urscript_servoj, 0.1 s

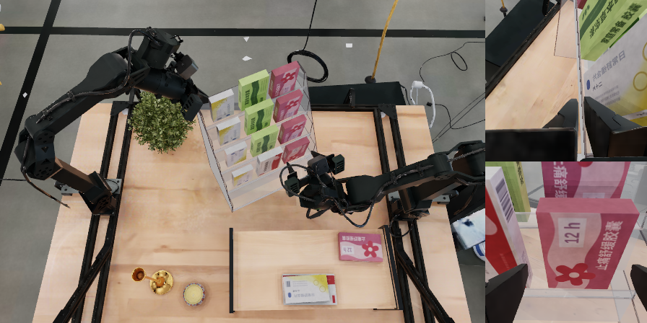R joints 8 85 38 -3 59 46, 111 -137 139, 82 42 -39, 46 -89 1, 76. L joints 41 84 92 -55 19 -1, 195 126 323, 15 -71 -69, -86 -44 27, 3. Camera -291 17 1058, 39 2 -92, 2 -100 -1
servoj([0.1375, 1.4769, 0.6603, -0.0580, 1.0338, 0.8089]) # right
rq_move(12) # right
servoj([0.7118, 1.4740, 1.6070, -0.9599, 0.3383, -0.0223]) # left
rq_move(246) # left

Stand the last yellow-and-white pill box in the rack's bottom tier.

servoj([0.3058, 1.3557, 0.6570, -0.1986, 1.0322, 0.8531]) # right
rq_move(9) # right
rq_move(255) # left
